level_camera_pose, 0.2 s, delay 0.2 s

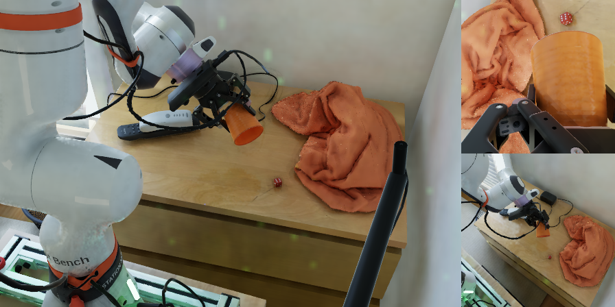R 28 772 875, 69 69 -23, -72 68 -11, 68. Camera 876, 0 71 71, 100 0 0
R507693469569569477428568489068

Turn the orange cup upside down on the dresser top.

R509692467566573481451560563050
